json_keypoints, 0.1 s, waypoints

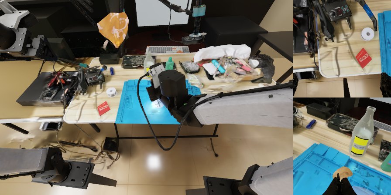R 355 -1 156, 84 44 -30, 50 -86 14, 3. L 279 358 317, 49 2 -87, 2 -100 -1, 94. Camera -23 -31 511, 62 10 -78, 10 -99 -5
{"right": {"points": [253.8, -54.2, 192.4, 349.5, 8.6, 154.7, 360.8, -10.8, 157.8]}, "left": {"points": [219.7, 355.2, 421.5, 279.8, 300.7, 316.3, 277.9, 414.7, 317.9]}}

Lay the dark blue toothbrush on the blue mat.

{"right": {"points": [258.7, -54.1, 213.7, 354.4, 6.3, 172.6, 364.3, -10.8, 175.3]}, "left": {"points": [219.6, 355.2, 421.6, 279.7, 300.7, 316.4, 277.8, 414.7, 318.1]}}
